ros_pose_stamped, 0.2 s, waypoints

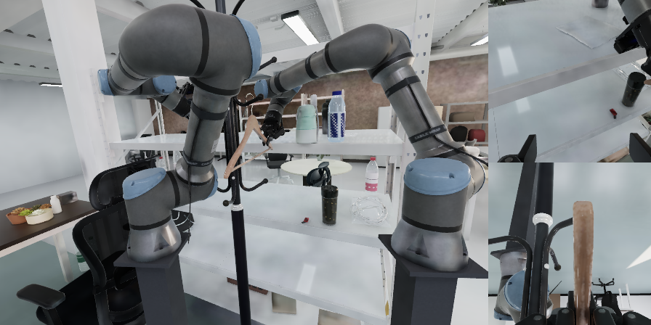R 375 40 461, -77 21 -60, -27 -96 1, 13. L 423 295 550, 58 -57 -59, -70 -71 0, 87. Camera -565 -1 588, 97 14 -21, 13 -99 -7
right_pose: {position: {x: 0.3746, y: 0.0400, z: 0.4607}, orientation: {x: -0.886, y: 0.124, z: 0.443, w: 0.056}}
right_gripper: {position: 0.0128}
left_pose: {position: {x: 0.4230, y: 0.2947, z: 0.5496}, orientation: {x: 0.824, y: -0.337, z: 0.422, w: 0.171}}
left_gripper: {position: 0.0871}

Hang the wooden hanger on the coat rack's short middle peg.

right_pose: {position: {x: 0.3645, y: 0.0434, z: 0.4598}, orientation: {x: -0.886, y: 0.124, z: 0.444, w: 0.056}}
right_gripper: {position: 0.0000}
left_pose: {position: {x: 0.4230, y: 0.2947, z: 0.5497}, orientation: {x: 0.824, y: -0.338, z: 0.422, w: 0.171}}
left_gripper: {position: 0.0875}
